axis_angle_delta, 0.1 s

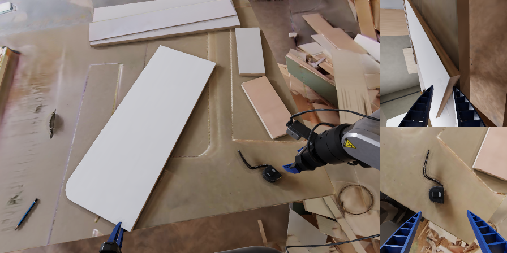R 341 -357 164, 20 19 -96, 54 -84 -5, 79. L 238 270 21, 89 -14 -43, -42 6 -90, 33. Camera 150 -27 882, 46 -2 -89, -15 -99 -6

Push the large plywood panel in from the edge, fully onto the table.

right position: 0.0 0.0 0.0; rotation: -0.43 0.72 -0.54 0.1; gripper: 8.0
left position: 0.7 -0.3 0.5; rotation: -0.37 -0.93 -0.05 1.2; gripper: 3.2
